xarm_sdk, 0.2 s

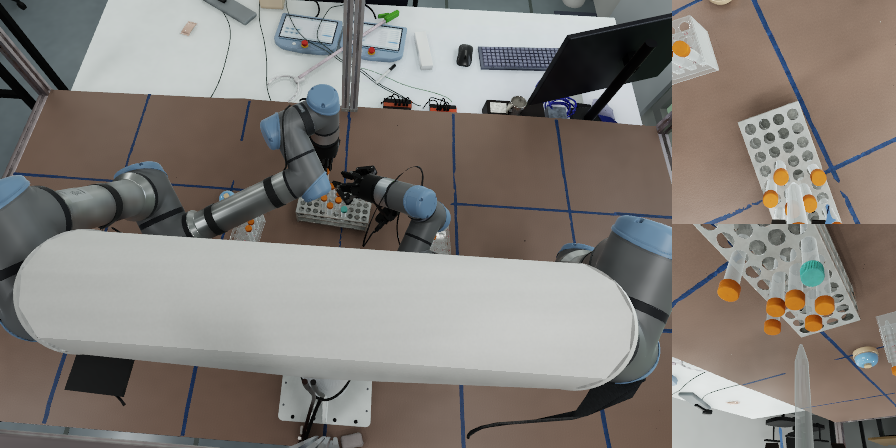R 504 1 272, 49 68 -55, -81 58 0, 36. L 533 49 271, 0 0 -100, 90 -43 0, 20. Camera -151 -27 1394, 42 3 -91, 7 -100 0
right.set_servo_cartesian([504.1, 1.1, 272.1, -179.6, 56.8, -125.1])
right.set_gripper_position(353)
left.set_servo_cartesian([533.4, 48.6, 271.2, -179.8, 0.0, 64.4])
left.set_gripper_position(197)

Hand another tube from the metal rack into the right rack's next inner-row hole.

right.set_gripper_position(350)
left.set_servo_cartesian([518.7, 21.9, 321.6, -179.8, 0.1, 54.2])
left.set_gripper_position(0)
